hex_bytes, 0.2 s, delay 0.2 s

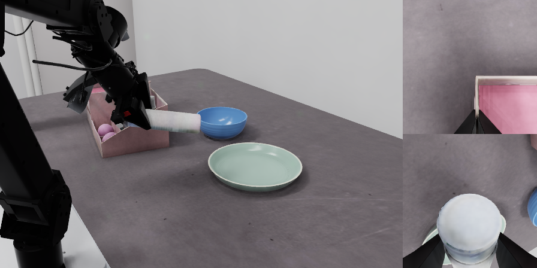R -105 273 699, 44 84 32, 1 -37 93, 39. L -214 304 1086, 59 77 24, 38 0 -92, 2. Camera 415, 0 40 92, 100 0 0

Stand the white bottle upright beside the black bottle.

8BA99E7A57589C6C64B3D800800800800800800FFF
